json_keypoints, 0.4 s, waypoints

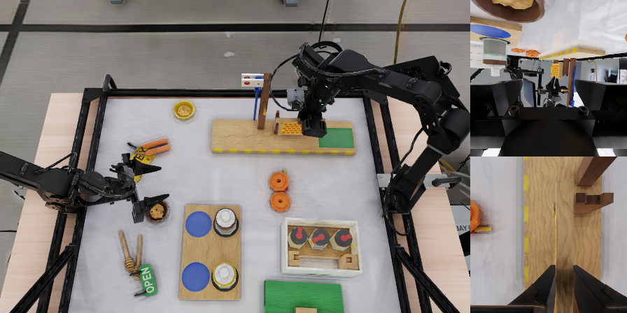R 211 -185 131, 0 26 -97, 100 -1 -1, 12. L 30 199 103, 31 -90 -31, 94 34 -6, 80. Camera -314 8 1000, 43 -1 -90, 0 -100 1
{"right": {"points": [211.4, -216.0, 247.5, 195.0, -185.2, 131.6, 227.0, -185.5, 131.4]}, "left": {"points": [-6.2, 306.9, 139.2, 77.2, 215.6, 99.5, -16.5, 181.8, 105.6]}}

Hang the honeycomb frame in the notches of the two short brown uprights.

{"right": {"points": [218.9, -215.9, 247.1, 203.7, -185.1, 131.1, 234.0, -185.3, 131.1]}}
